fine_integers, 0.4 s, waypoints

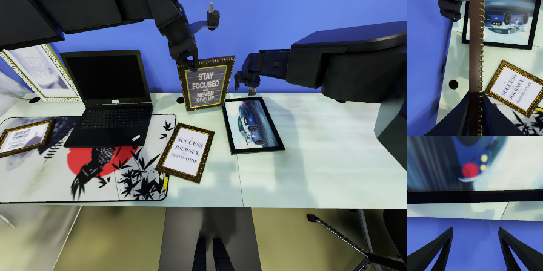R 766 -182 56, 24 3 -97, -6 100 2, 69. L 605 57 272, 17 -32 -93, -98 -18 -11, 15. Base. Camera 219 25 495, 50 1 -86, 0 -100 -1
76574,-18225,5587,-783,28954,356,6862,60490,5748,27171,22538,-19173,5148,1475,0,0,0

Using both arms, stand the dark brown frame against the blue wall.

76376,-17968,4966,-930,28996,260,7008,60484,5738,27172,22530,-19179,5145,0,0,0,1
